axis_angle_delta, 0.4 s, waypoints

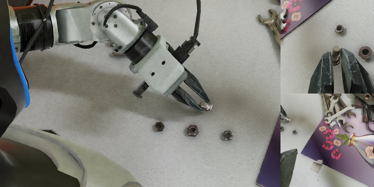R 164 -273 193, 74 34 -58, 41 -91 -2, 82. L 261 -57 44, -17 -75 -64, -80 49 -35, 7. Camera -64 -220 701, 40 33 -85, 38 -91 -17

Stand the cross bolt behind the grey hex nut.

right position: 0.0 0.0 0.0
left position: 0.6 -3.6 -0.5; rotation: -0.08 0.90 0.42 27.0; gripper: 0.0
